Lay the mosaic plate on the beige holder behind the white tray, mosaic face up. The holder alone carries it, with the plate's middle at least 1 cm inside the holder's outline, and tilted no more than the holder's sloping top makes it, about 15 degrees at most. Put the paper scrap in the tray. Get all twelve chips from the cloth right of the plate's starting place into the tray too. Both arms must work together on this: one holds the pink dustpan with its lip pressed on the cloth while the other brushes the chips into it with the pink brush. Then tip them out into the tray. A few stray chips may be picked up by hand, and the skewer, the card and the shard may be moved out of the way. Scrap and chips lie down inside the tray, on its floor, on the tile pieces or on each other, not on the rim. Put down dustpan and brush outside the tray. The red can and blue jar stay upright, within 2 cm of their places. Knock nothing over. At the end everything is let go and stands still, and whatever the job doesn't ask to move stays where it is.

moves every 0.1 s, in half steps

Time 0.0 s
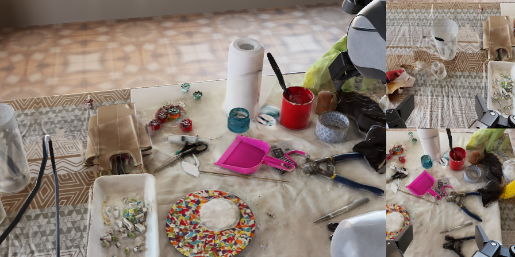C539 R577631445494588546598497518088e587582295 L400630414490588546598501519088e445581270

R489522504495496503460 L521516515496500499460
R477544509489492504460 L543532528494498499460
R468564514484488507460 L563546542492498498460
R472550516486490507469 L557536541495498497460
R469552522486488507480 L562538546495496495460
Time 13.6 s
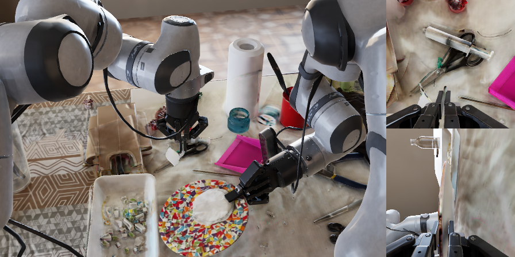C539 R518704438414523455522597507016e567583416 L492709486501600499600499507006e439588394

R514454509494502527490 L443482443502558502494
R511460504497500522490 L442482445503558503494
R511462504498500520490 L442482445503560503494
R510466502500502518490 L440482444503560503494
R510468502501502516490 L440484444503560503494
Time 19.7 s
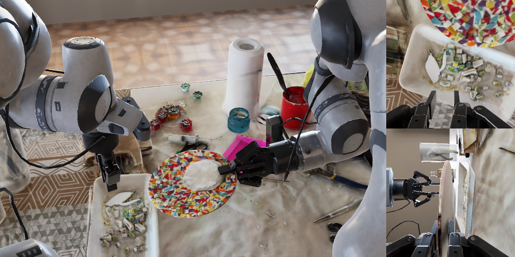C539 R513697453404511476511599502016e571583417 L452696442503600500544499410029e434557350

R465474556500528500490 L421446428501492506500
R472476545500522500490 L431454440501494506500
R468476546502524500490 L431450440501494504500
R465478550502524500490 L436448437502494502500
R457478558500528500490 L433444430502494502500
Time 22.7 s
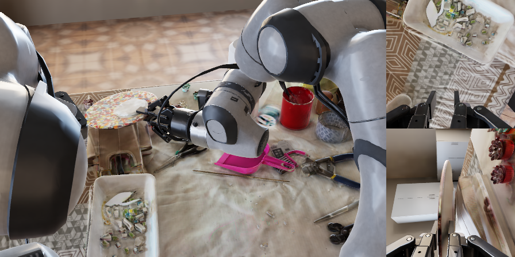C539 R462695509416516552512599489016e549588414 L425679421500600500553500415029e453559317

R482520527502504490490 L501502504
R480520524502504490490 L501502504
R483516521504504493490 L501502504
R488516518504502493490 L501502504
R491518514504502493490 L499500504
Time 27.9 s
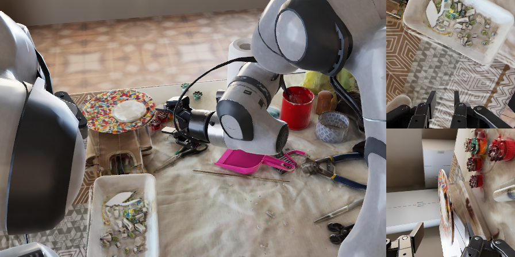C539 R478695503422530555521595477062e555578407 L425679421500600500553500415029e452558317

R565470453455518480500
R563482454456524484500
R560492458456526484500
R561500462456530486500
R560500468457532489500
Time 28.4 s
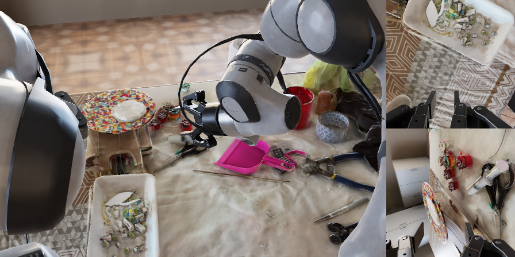C539 R490693496435552556523583449062e558569397 L425679421500600500553500415029e452558317

R559500472457534489500
R559500474459536489500
R561498474459536489500
R560498476459536489500
R562496479459536489500
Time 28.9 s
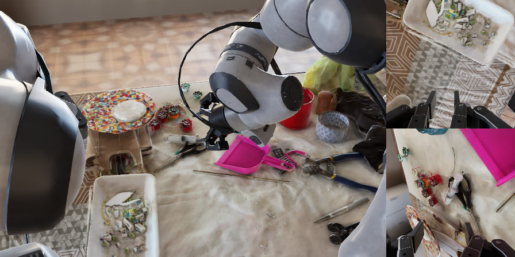C539 R501694490450568553515567428062e560566392 L425679421500600500553500415029e452558317

R563496483459536489500
R560496488464534488500
R546494496473528492500
R542496497481526494500
R533494499483524494500
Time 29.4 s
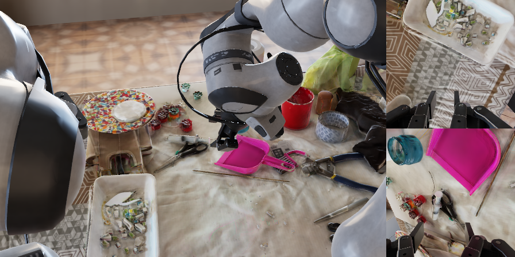C539 R511695486463582544504549413062e564565392 L425679421500600500553500415029e452558317

R531492507489520496500
R525488507489518496500
R519486496487518495500
R523484489482522496500
R518484481480520496500
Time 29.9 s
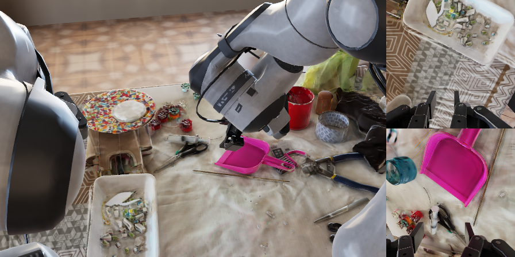C539 R517697486472588539496540408062e564563389 L425679421500600500553500415029e452558317

R530484476474526496500
R540484474470532496500
R550484476467536493500
R554484477465538492500
R555484483465540490500
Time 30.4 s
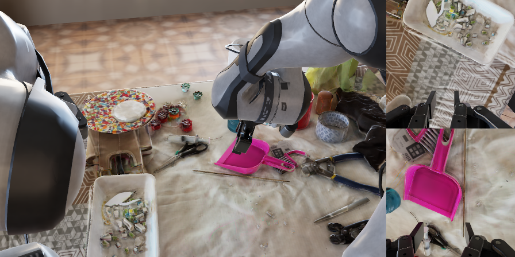C539 R527697479482596523479519404062e566560382 L425679421500600500553500415029e452558317

R555486489466538488500
R556492504468538487500
R556498516470536485500
R538498525480526488500
R530506539488520489500
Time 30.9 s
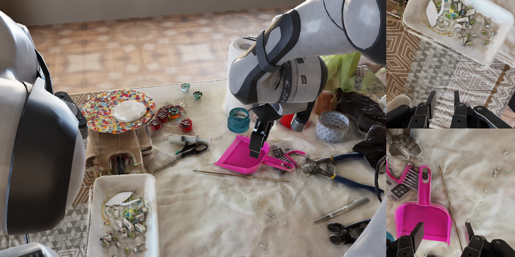C539 R538697475491599505460501409062e568560381 L425679421500600500553500415029e452558317

R524516548492514488500
R525522555495512487500
R525522556497510487500
R521518556499508487500
R518514551498506489500
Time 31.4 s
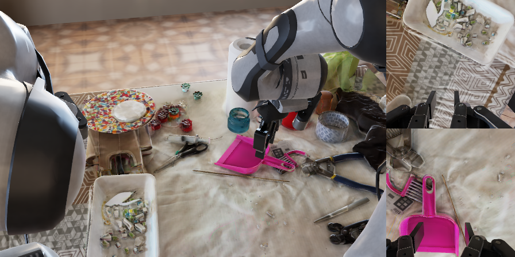C539 R543701477494600501453499412062e567561385 L425679421500600500553500415029e452558317

R516510548498506489500
R516508548498506489500
R516506548500506490500
R515506546500504490500
R511504543502502492500
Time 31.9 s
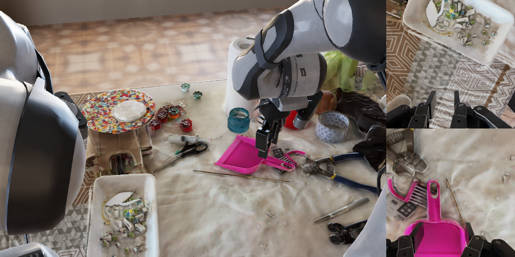C539 R545703479497600499450498413062e565563388 L425679421500600500553500415029e452558317

R506502540502502492500
R504500538502500492500
R503498535504500493500
R503496535504500493500
R503496535503500495500
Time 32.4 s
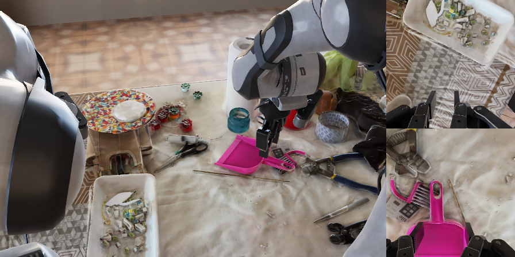C539 R546703481498600499450498413062e565563389 L425679421500600500553500415029e452558317

R501498531
R501500523
R499502512
R499502504
hold
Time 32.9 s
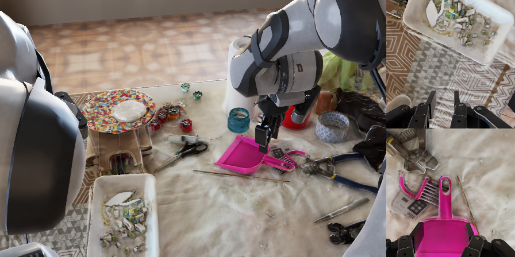C539 R546703484500600500450500413062e564565392 L425679421500600500553500415029e452558317

R499498496
R499496496
R499496496
R499496496
R499496496
R499496496
R499496496
R499496496
R512516490500500500482
R523532487500500500482
R525534487500500500484
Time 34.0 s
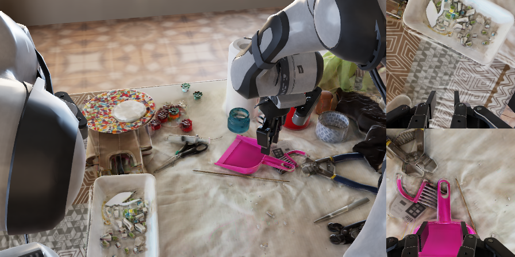C539 R547705483501600499450499414047e564565392 L425679421500600500553500415029e452558317

R522542492502500500495
R518546500
R515550505
R513544507
R508542510503498503500
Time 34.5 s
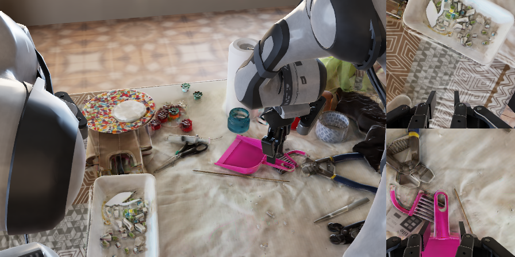C539 R551710481502600498449499414044e563566394 L425679421500600500553500415029e452558317

R502538511505498505500
R499536512505498505500
R497536512505496505500
R497536512503496505500
R497536512503498505500
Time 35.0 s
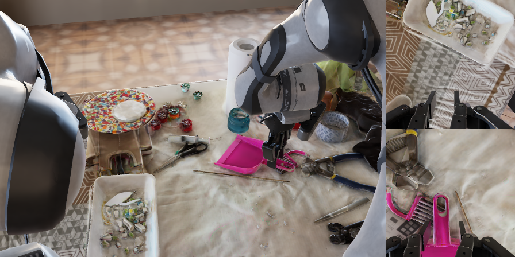C539 R551714480502600498449499414044e562567396 L425679421500600500553500415029e452558317

R497532512505498505500
R495526513505498505500
R495520513505498505500
R496518511503498505500
R495516513503498505500
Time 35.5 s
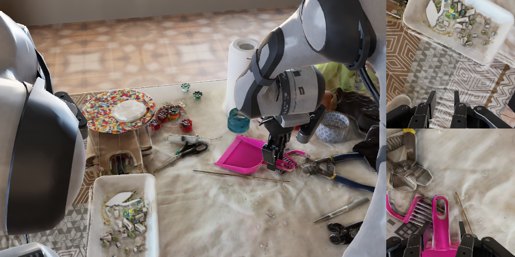C539 R551715481502600498449500414044e561568397 L425679421500600500553500415029e452558317

R496516511503498505500
R497514512
R498510508
R499506506
R497500505
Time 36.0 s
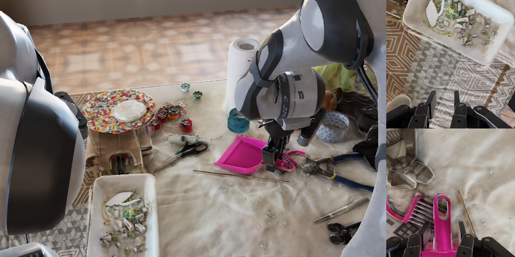C539 R551718482500600499449500414044e561569398 L425679421500600500553500415029e452558317

R497498503
hold
hold
hold
hold
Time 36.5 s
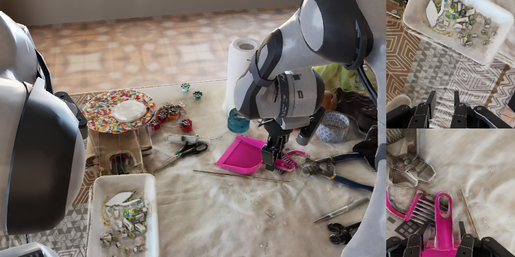C539 R551717482500600500450500414044e561569399 L425679421500600500553500415029e452558317

R500500498500500500460
R500500498500500500460
R500500498500500500460
R500500498500500500468
R500500498500500500473
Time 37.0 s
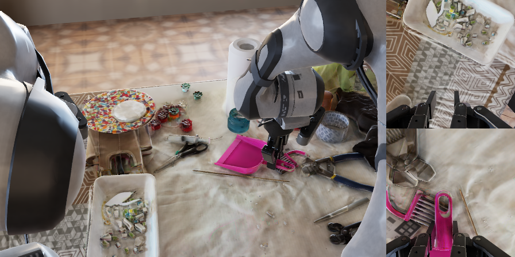C539 R551717482500600500450500414027e561569398 L425679421500600500553500415029e452558317

R500500498500500500473
R500500498500500500473
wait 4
R502468490
R503438484
R503418476500494500490
R501404467498490500490
R497416458498478498490
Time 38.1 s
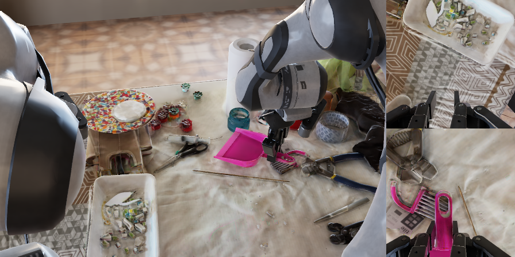C539 R550710482499600501452500412027e563566394 L425679421500600500553500415029e452558317

R493432456498468498490
R492454453498458498490
R489468455499452496490
R487478456499448496490
R482482459499446496490
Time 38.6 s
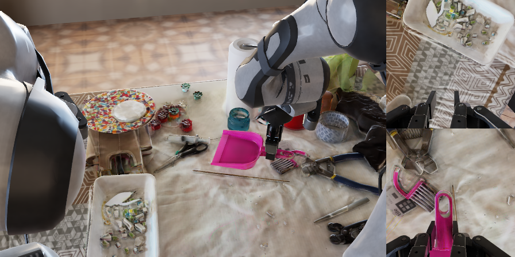C539 R547704476499600500476500403027e566562387 L425679421500600500553500415029e452558317

R480484461498444498490
R481484463498442498490
R481484463500442498490
R483484464501442496490
R483484466501442496490
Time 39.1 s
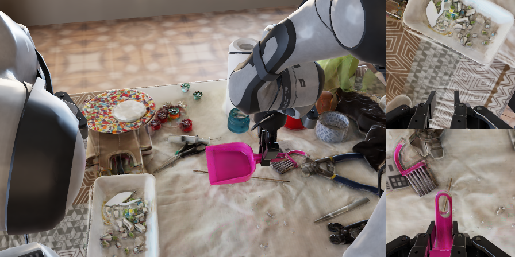C539 R542704471499600499511499401027e566561385 L425679421500600500553500415029e452558317

R483484466503442497490
R480484467502442498490
R482484468502442498490
R482484470503442497490
R482486470503442497490
